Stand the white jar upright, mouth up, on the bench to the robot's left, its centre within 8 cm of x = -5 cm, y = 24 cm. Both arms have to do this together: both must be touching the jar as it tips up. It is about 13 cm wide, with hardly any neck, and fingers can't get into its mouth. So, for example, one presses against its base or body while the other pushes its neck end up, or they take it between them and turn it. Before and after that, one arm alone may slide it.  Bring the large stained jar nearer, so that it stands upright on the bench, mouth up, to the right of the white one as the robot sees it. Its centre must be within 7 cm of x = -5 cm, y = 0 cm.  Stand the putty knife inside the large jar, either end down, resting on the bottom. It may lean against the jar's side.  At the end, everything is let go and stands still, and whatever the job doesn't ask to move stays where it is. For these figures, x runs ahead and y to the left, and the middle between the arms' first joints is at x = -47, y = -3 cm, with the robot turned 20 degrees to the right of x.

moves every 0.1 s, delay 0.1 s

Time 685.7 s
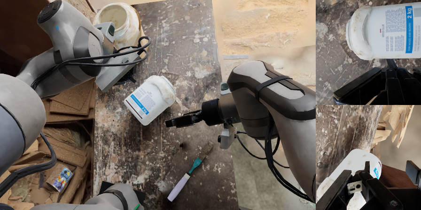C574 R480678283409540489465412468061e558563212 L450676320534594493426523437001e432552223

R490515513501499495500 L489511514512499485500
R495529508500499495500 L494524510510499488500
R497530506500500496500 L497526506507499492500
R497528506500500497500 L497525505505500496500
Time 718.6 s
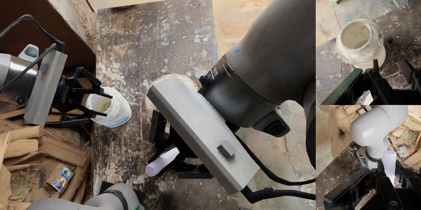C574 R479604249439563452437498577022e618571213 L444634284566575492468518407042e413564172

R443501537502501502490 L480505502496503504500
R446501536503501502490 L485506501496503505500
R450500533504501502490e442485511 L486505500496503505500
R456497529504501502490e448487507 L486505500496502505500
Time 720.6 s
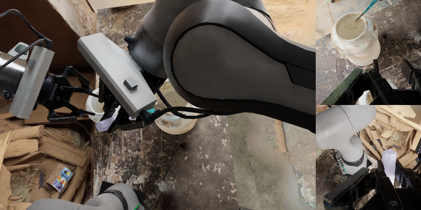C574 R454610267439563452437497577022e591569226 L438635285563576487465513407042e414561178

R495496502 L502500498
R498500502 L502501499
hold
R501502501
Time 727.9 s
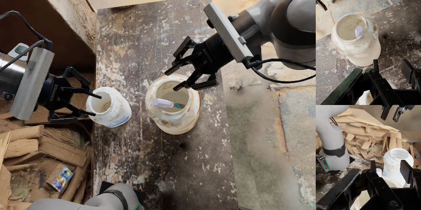C574 R486636298416536460456497590044e620592235 L439635285563576488465514407042e414561177

R502500496
R502500499
hold
hold
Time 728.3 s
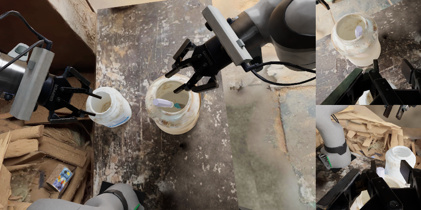C574 R487636297416538460456498590044e619590234 L439635285563576488465514407042e414561177

R499499501
R498499501
R498499501
R498499501
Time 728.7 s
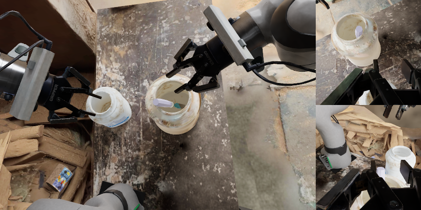C574 R487636297416537460457498590044e620590234 L439635285563576488465514407042e414561177

R498499501
R498499501
R498499501
hold
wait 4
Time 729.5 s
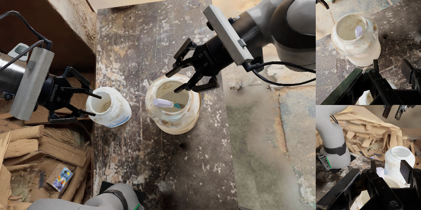C574 R486636297416537461457497590044e620590234 L439635285563576488465514407042e414561177

hold
hold
hold
hold
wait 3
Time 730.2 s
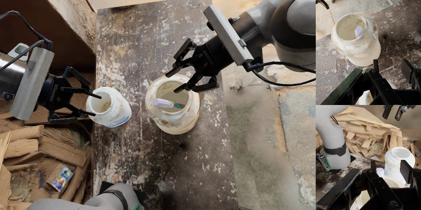C574 R486636297416536460457497590044e620591234 L439635285563576488465514407042e414561177

done
